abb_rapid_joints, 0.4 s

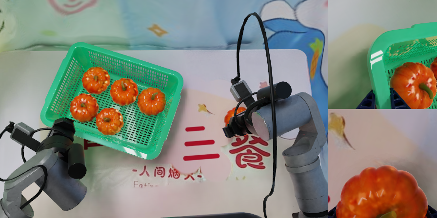R joints -20 -23 6 -106 -29 98 -93, 373 -225 63, 25 14 -96, 38 -93 -4, 86. L joints -16 53 -37 -125 7 83 -28, 385 283 102, 58 25 -77, 75 -53 40, 18. Camera 167 10 1023, 26 -2 -97, -7 -100 0
T_ROB_R: MoveAbsJ [-20.3,-23.4,5.7,-105.9,-28.5,97.8,-92.6], vmax, fine, tool0;
T_ROB_R: g_MoveTo 85.8;
T_ROB_L: MoveAbsJ [-16.3,52.9,-36.9,-125.4,7.2,83.0,-28.1], vmax, fine, tool0;
T_ROB_L: g_MoveTo 17.6;

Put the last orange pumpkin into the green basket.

T_ROB_R: MoveAbsJ [-31.8,-27.2,15.6,-112.2,-39.7,106.6,-93.9], vmax, fine, tool0;
T_ROB_R: g_MoveTo 70.2;
T_ROB_L: g_MoveTo 6.8;
